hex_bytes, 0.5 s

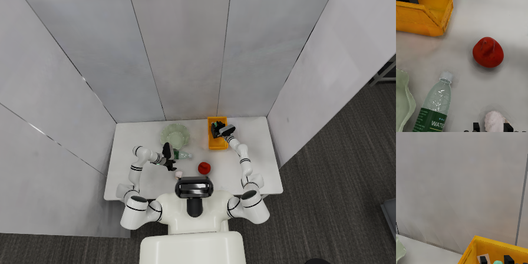R 110 1265 731, -43 37 82, 88 0 47, 27. L -170 1267 429, 41 91 9, 21 0 -98, 37. Camera 1400, -1 88 47, 100 1 0

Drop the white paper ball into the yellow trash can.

8A080D70780D6FA80D86580080080080080080063A
